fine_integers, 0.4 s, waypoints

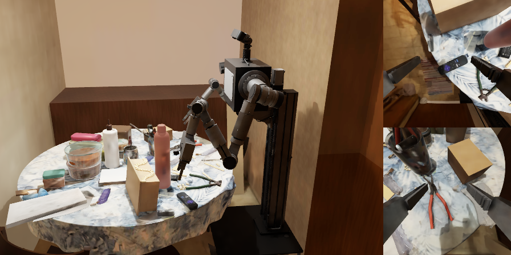R 297 -344 164, 65 3 -76, 3 -100 -1, 71. L 387 407 177, 27 2 -96, -3 -100 -3, 92. Camera 477 1775 892, -10 -93 -34, -99 11 0
29721,-34435,16387,-29268,-303,-10766,7111,38707,40660,17684,-30855,503,-4178,9200

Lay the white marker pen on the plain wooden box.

25540,-25109,12980,-30706,-636,-5648,4126,38616,40860,17585,-30846,511,-4148,9200
